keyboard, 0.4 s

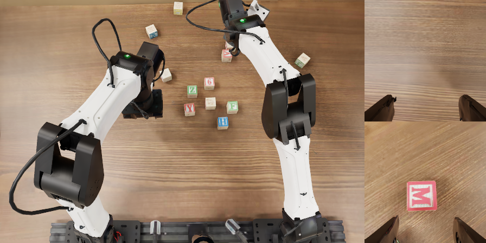R 198 838 563, 36 80 48, 81 -2 -58, 45. L -113 803 290, -1 100 -4, 100 1 4, 51. Camera 895, -1 95 32, 100 1 0

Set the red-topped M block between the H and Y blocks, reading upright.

R> d1 f1 x1 L> d1 f1 w1
